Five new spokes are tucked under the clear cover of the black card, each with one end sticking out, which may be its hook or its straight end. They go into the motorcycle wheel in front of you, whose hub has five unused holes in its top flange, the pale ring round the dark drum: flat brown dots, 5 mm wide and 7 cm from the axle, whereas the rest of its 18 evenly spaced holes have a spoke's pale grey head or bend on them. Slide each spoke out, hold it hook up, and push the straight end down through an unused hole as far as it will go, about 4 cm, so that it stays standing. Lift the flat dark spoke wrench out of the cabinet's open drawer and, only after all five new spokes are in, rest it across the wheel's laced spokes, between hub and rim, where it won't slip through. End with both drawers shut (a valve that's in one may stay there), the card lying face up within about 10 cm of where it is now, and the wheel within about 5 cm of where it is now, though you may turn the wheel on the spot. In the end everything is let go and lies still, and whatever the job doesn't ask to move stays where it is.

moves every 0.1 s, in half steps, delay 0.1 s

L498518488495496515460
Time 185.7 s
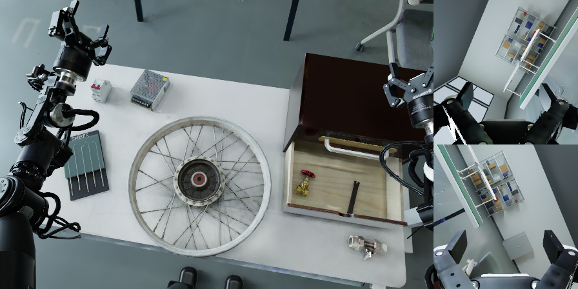C569 R606639362492491599541409495088e595627239 L421645395522483596452412496088e406638273

L494536475491490528460
L489548459489490532460
L487554451489492530460
L489542461492494522468
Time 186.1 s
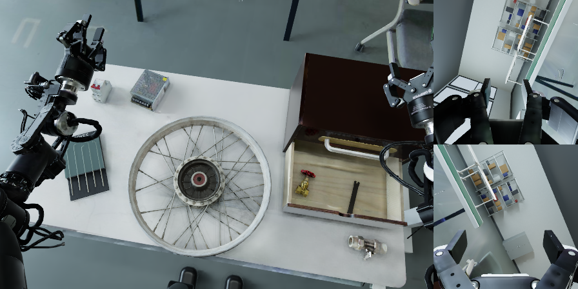C569 R606639362492491599541409495088e595627239 L420653388518494598472404499032e398638267

L489542459492494522482
L488548453489494528495
L489542461490496522500
L489540459490498522500
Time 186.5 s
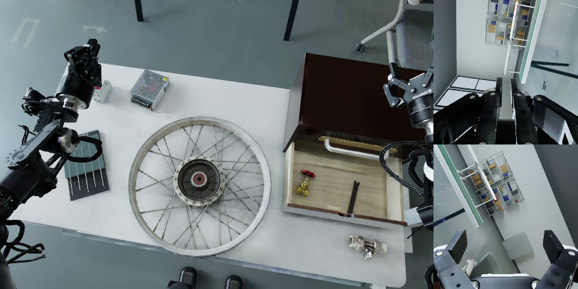C569 R606639362492491599541409495088e595627239 L418661380514503599487401505015e391637262

L489546451489496528500
L488540457490496522500
L492540457490498522500
L489544449486498527500
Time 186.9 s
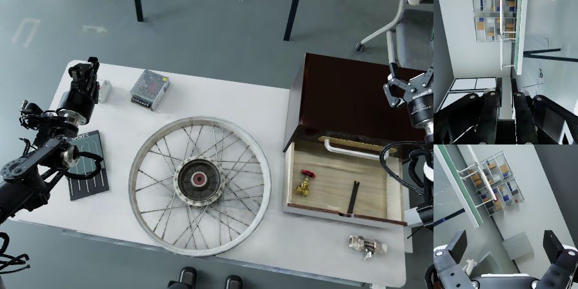C569 R606639362492491599541409495088e595627239 L417668372510512599504401511015e386636258

L490540457487498521500
L488536457490500522500
L489544449486500527500
L488538457487500521500
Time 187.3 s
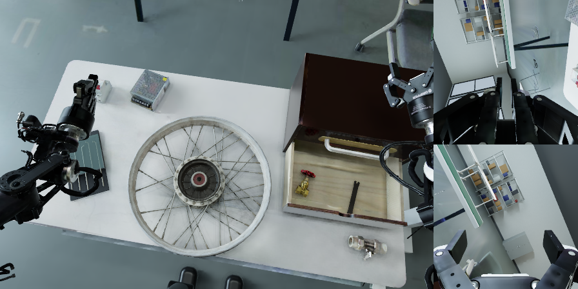C569 R606639362492491599541409495088e595627239 L415677362506522597521404520015e383633255

L490536457487500521500
L487542448484500527500
L492536455487502521500
L490534457487502521500
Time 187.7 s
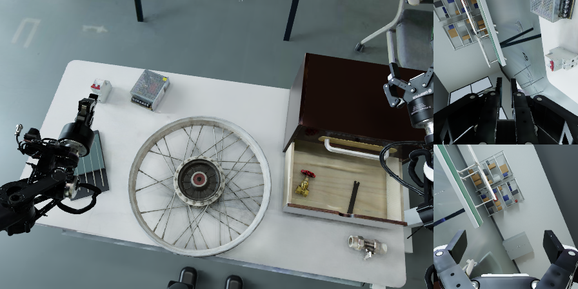C569 R606639362492491599541409495088e595627239 L413684354503531595535411528015e380630253

L487542449484502525500
L491534459487502521500
L491530459487504521500e492510477
L491538449484506525500e489524461
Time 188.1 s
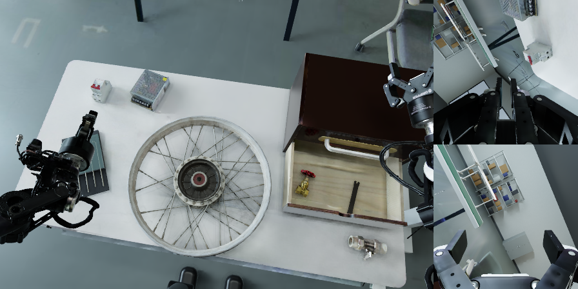C569 R606639362492491599541409495088e595627239 L412690345499540592550421535015e379629251

L488540453485502517500
L490542453485502517500
L491542449481506522500
L492540455485504517500
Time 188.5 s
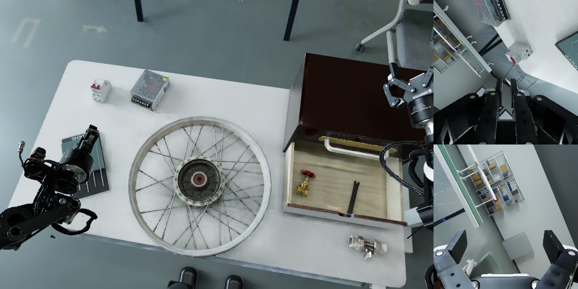C569 R606639362492491599541409495088e595627239 L410699335495551586562434542015e377631247

L490536457485506519500e498506486
L491546449481508522500
L495540458484506515500
L494536465483508517500
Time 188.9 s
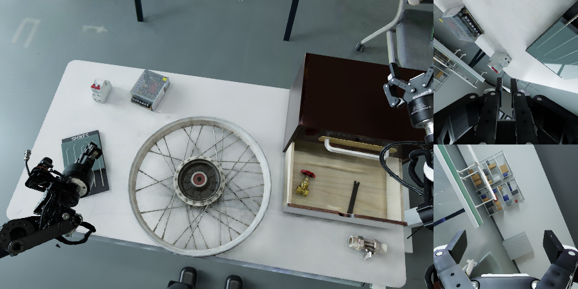C569 R606639362492491599541409495088e595627239 L408707327492559581572448546015e377632245

L494536465479512522500
L496524476486508515500e499506494
L497520484484510515500e499506496
L496530476478512516500
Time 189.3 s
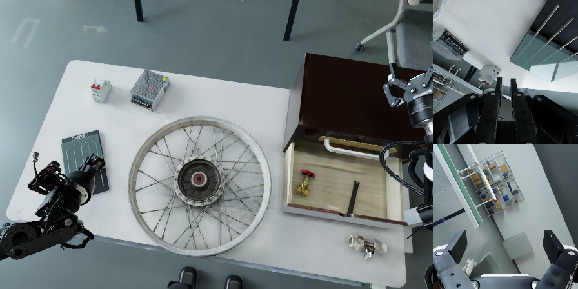C569 R606639362492491599541409495088e595627239 L407713322489567573581463545015e377631246

L497520484486508513500
L495514493486510513500
L499518492482512515500
L495512497484510513500
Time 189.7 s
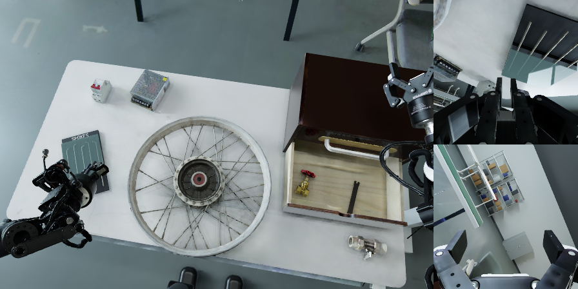C569 R606639362492491599541409495088e595627239 L407717318487575565588478543015e378631248

L500510498486512511500
L498510498484514513500
L496508501484512513500e514466546
L497506507482516513500
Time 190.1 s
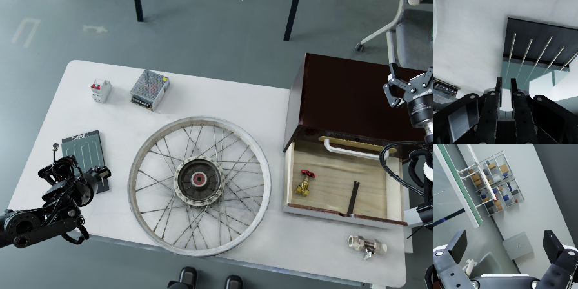C569 R606639362492491599541409495088e595627239 L407721316487582556592490537015e379627253

L497508507476522514500
L499504506485514509500
L499496508
Le506492509
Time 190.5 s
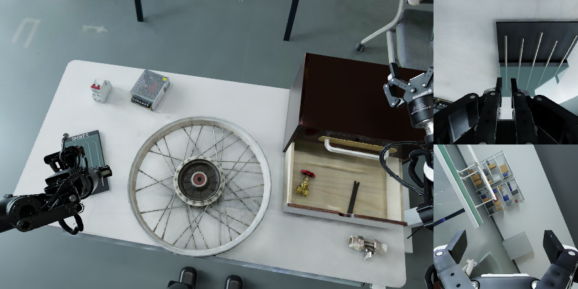C569 R606639362492491599541409495088e595627239 L407722317487586548596499528015e381624258

Le504492510
L501498504
L501498504
hold
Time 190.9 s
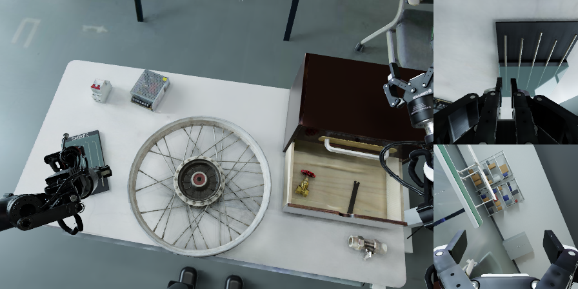C569 R606639362492491599541409495088e595627239 L407722317486586548596499528015e382623259

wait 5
L500506500
L500512500
L502516500500498500500
L502518498
L501518496e514498520
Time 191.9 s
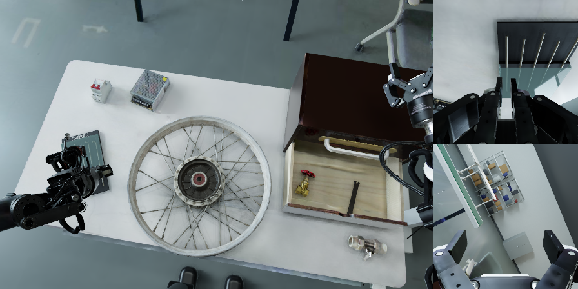C569 R606639362492491599541409495088e595627239 L407724318486586549596499529015e383624260

L499518496e516494522
L501510504
L501510504
L500514500
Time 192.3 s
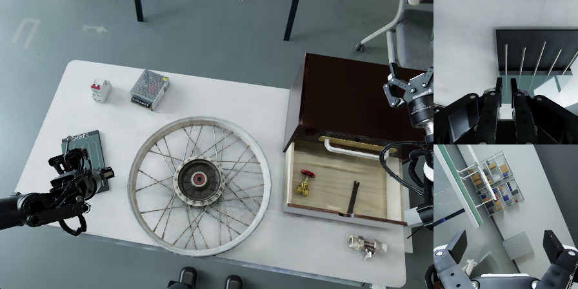C569 R606639362492491599541409495088e595627239 L407727318486586549596499529015e385624263

L500514498
L501514496e515498518
L500516498e518496519
L501510504
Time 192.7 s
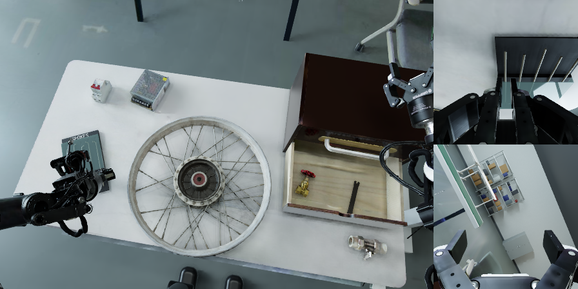C569 R606639362492491599541409495088e595627239 L407730317486587548596499529015e387625264

L503510504
L502514500
L499514496
L499514496e515500514
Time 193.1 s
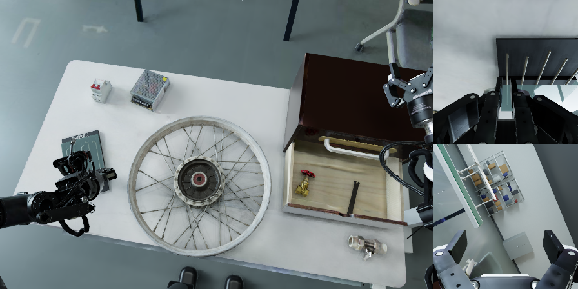C569 R606639362492491599541409495088e595627239 L407732318486586549596499529015e389626266

L499516496e517500517
L503510504
L503508504
L500508500
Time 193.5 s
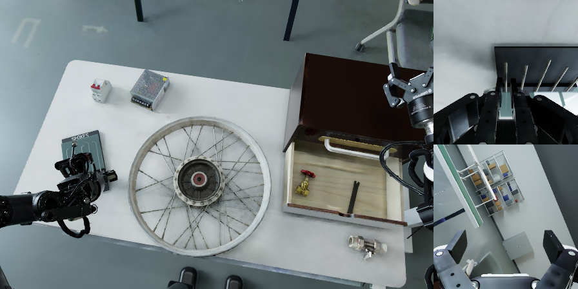C569 R606639362492491599541409495088e595627239 L407734318486586549596499529015e391626268

L500508498
L499508496e512498510
L502506498e512498512
L503502504
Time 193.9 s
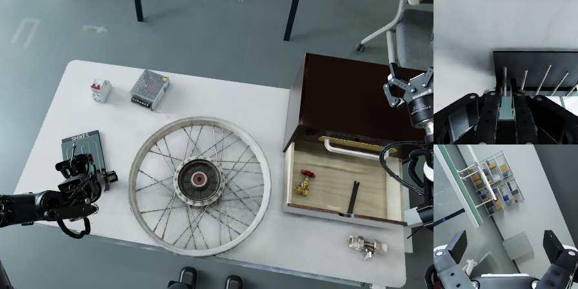C569 R606639362492491599541409495088e595627239 L407736317486587548596499529015e392627268

L503504504
L500506498
L499508496
L499508496
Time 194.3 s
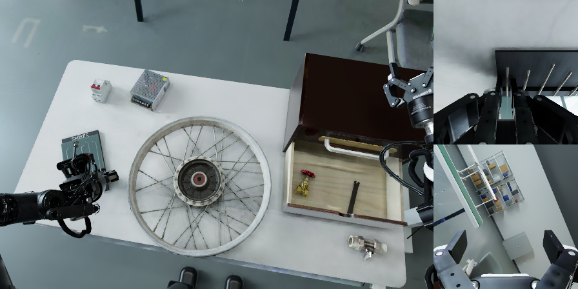C569 R606639362492491599541409495088e595627239 L407736318486586549596499529015e393627269

L499508496
L500500500
L500500500500500500500
L500498498
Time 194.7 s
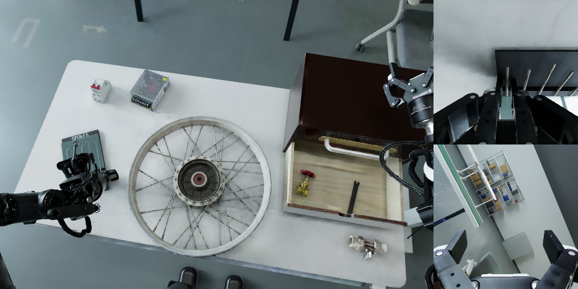C569 R606639362492491599541409495088e595627239 L407736319486586549596499529015e393627269

hold
hold
hold
hold
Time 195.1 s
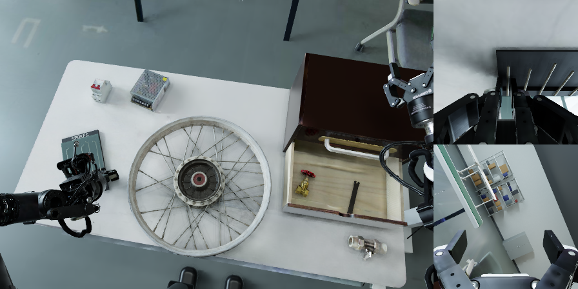C569 R606639362492491599541409495088e595627239 L407736318486586549596499529015e393627269

L497498492
L498496488
L498498490498500500491
L499500496498500500491
hold
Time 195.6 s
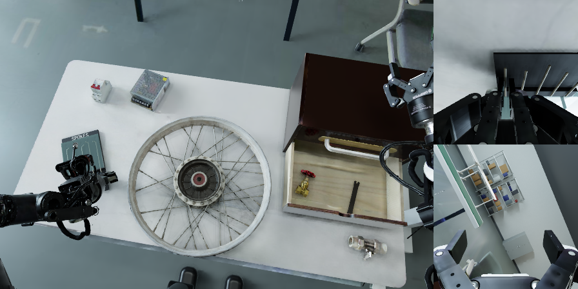C569 R606639362492491599541409495088e595627239 L407736317486586549596499529003e392626269

hold
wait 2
L503498491
L507498481498500500500
L515500457
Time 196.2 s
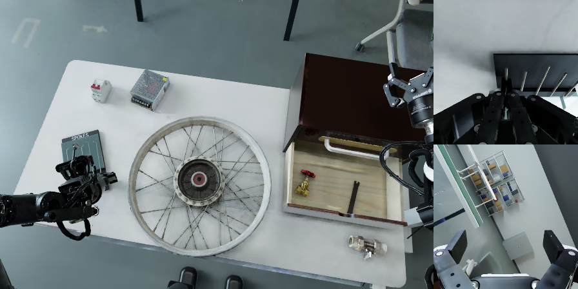C569 R606639362492491599541409495088e595627239 L407735315486587548596500529003e392626269

L520498440
L513502449e503496504
L513504449e505498505
L523500445500502498500
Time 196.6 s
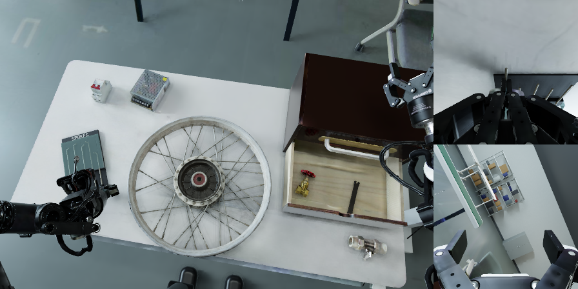C569 R606639362492491599541409495088e595627239 L410735305485586548596500530003e392626268

L522502451
L514504453
L515502457
L516504452
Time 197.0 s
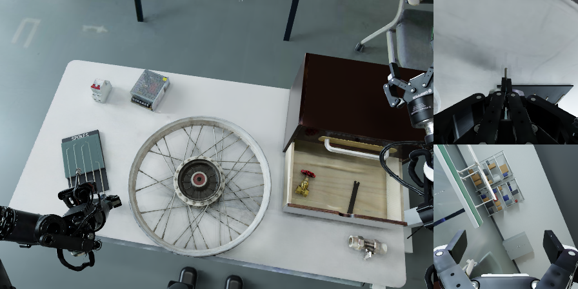C569 R606639362492491599541409495088e595627239 L413735296486587548596499529003e392627268

L512502465
L511502470498498498496
L508502474
L503502481
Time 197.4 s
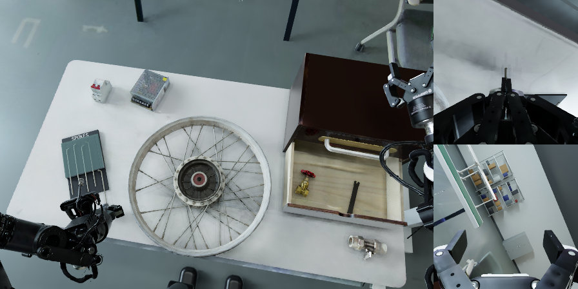C569 R606639362492491599541409495088e595627239 L415735291486587548596499529002e390629266

L502488487
L503472491
L502478498
L500492500
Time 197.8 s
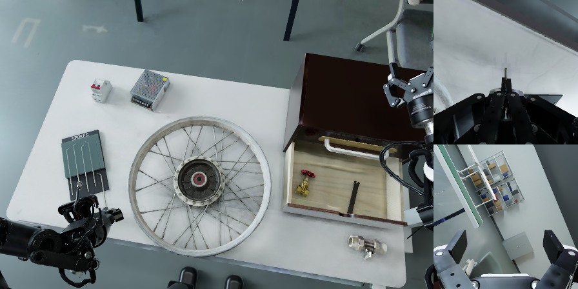C569 R606639362492491599541409495088e595627239 L416732289488588546596498529002e389628265

hold
hold
L503470506504512501499
L506442513508524501499
L503444516508520501499
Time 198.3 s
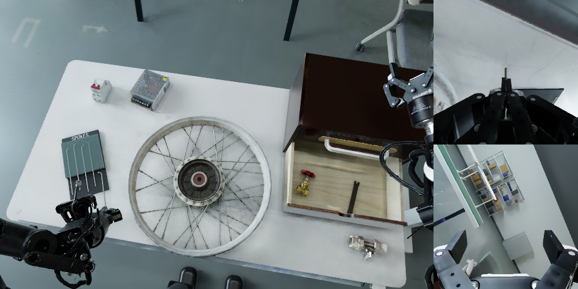C569 R606639362492491599541409495088e596627239 L417727289492587549598498520002e388623266

R474506490495494495460 L508444521506518501499
R446512481492488489460 L515438526506522501499
R437514477491486485460 L520430533510522500499
R462510482494492489472 L512452522506514501499
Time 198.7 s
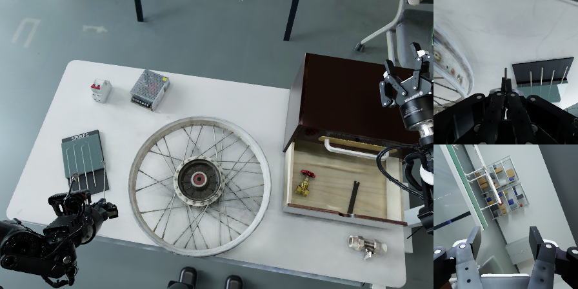C569 R597641360485497599536407502047e599625236 L419715293499584554600498506002e386613266

R462510480494492491484 L519456525506514499499
R451514474492488487493 L528448532508520499499
R440514470491486485500 L535440538510522498499
R464508480494490491500 L523458528506514499499
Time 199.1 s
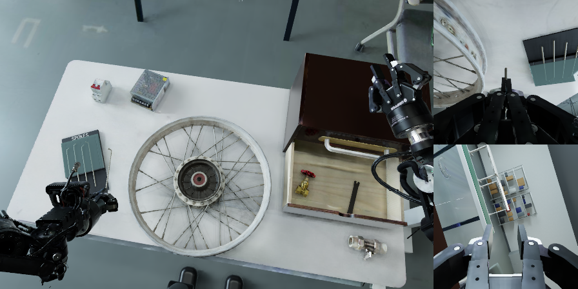C569 R587643355478503597527404509031e602623232 L424705299506582557600498493002e385605264

R462508478494490491500 L529462527506514499499
R450512472494488487500 L542456529506520499499
R437512466493484485500 L551448536508522497499
R462506478494490489500 L535462528508514497499
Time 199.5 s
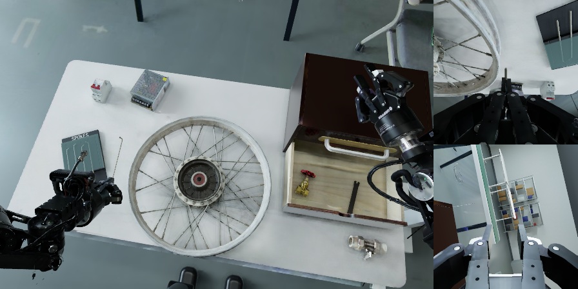C569 R577646350470509595519403516031e604620229 L431697304513580559598498480002e384599263

R462506478496490489500 L540466521508516497499
R450508470496488487500 L554462517506520497499
R441512464494484487500 L565454521508522497499e523470514
R463506476496490490500 L547468514506516497499e523474516
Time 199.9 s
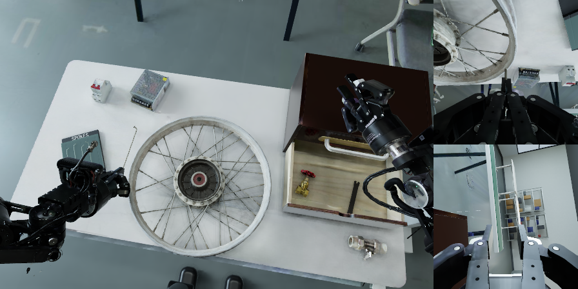C569 R567648344463516591509403520031e605618227 L440690308522577560595498469002e385596263

R463508476496490489500 L548474508508518497499
R447512467495486485500 L555474502508522497499
R437512462495484485500 L565472499508526497499
R440510460495484485500 L562474497508526497499
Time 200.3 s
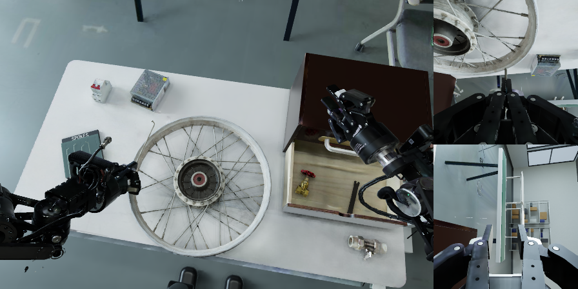C569 R557650338457522587498403524031e606615226 L450685309531574560590498456002e389592266

R440510460497482484500 L560478494505526495499e522484512
R440512460497482484500 L557480492505524495499e522482512
R440514460497482484500 L552480495507524495499
R440512458497482484500 L549484491507526495499
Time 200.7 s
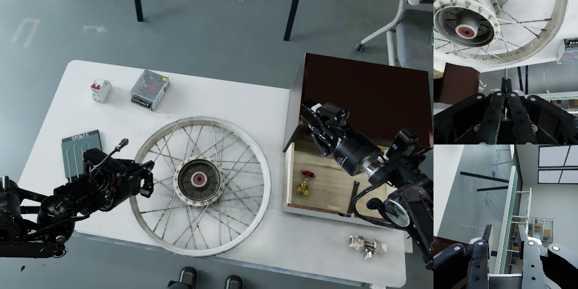C569 R544653330449530581484405525031e606613226 L461681307544570556580497441002e392590268

R442510459497484484500 L545486492508524497499
R440510458498484486500 L543488492505524495499
R440512458498482486500 L545488492505526495499
R437514456497480484500 L542488495505524495499
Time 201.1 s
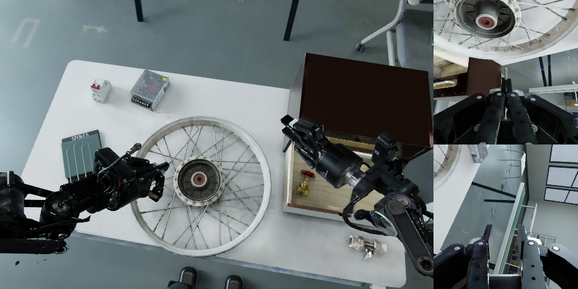C569 R533656322443537573471408524031e606612227 L470679305556566550569497427002e394590269

R438512458499480484500 L543490492505524493499
R436512459500480486500 L542492495505524493499
R435514457500482486500 L539492493505524493499
R432516461500482486500 L539492493505524493499
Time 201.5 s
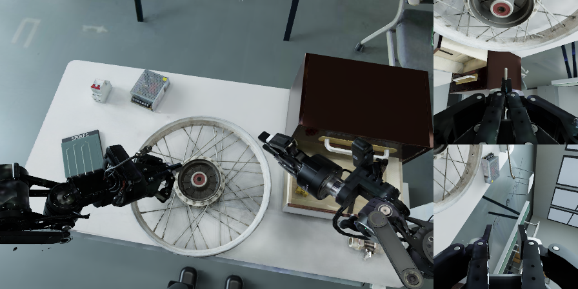C569 R521659313439545566457412520031e604611230 L478677304567561542555497417002e396590270

R431518465500480486500 L540494495503524493499
R434518471500480488500 L536496496503524495499
R458510481501488494500 L522498498504514497499
R470514503 L508500499
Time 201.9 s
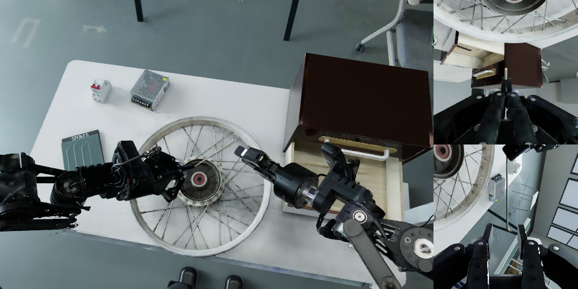C569 R510662308436550558449416515031e600612236 L484675303574558533543498410002e397591272

R475518519
R473520521
R478516516
R482514511
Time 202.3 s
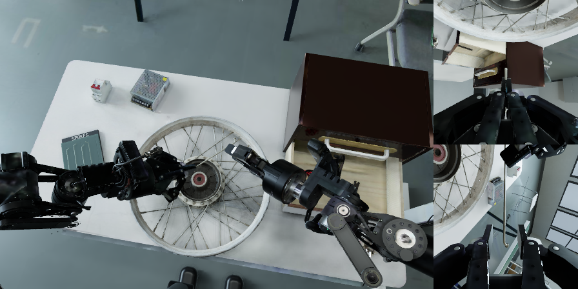C569 R505665312436550558448416515031e597614241 L484676303575558533542498409002e398591272

R487510508
R489508506
R489508508
R489510508
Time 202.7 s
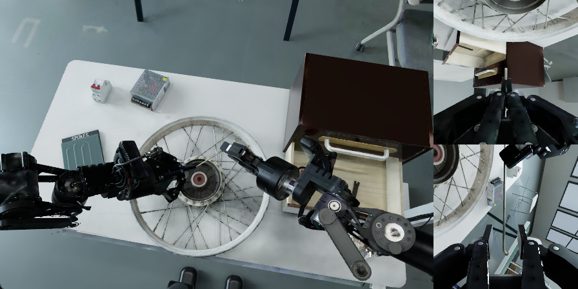C569 R503667313436550558448416515031e595616243 L484676303575558533542498409002e398591272

R489510508
R489508506
R492504503500498500469
R498502500500498500469
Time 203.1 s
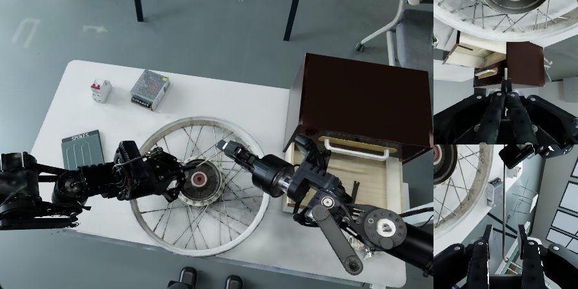C569 R501668315435550558448416515020e594617244 L484676303575558533542498409002e398591272

R500502500500500500481
hold
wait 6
L500500500500500500515
L500500500500500500515
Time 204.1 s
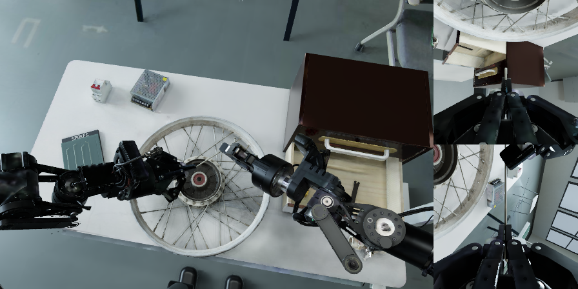C569 R502669315436550558448416515002e593617245 L484676303575558533542498409004e398591272

L500500500500500500512
hold
hold
hold
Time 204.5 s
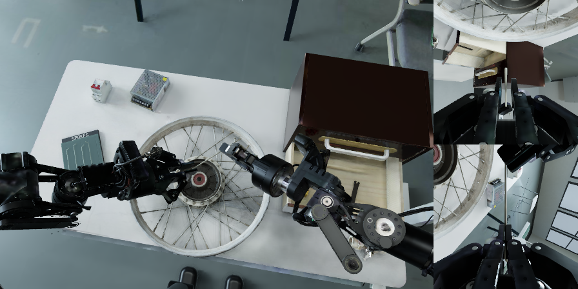C569 R502669315436550558448416515002e593617245 L484676303575558533542498409016e397590271

hold
L486490492
L473478486
R489500498507488493499 L456464483
R479498494514478485499 L448456481
R484496499512484488499 L462468490
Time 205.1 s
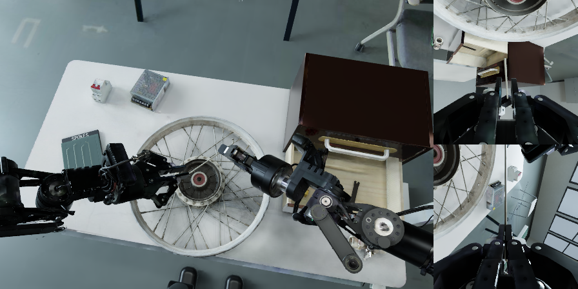C569 R499669314434551555443418507002e592616246 L477670298575558532541497409016e391588265

R477496498512484490499 L454482506498484502500
R469498495514480487499 L437492509497474507500
R471498495512484490499 L447490509499478504500
R473498499510486490499 L447498509498480502500
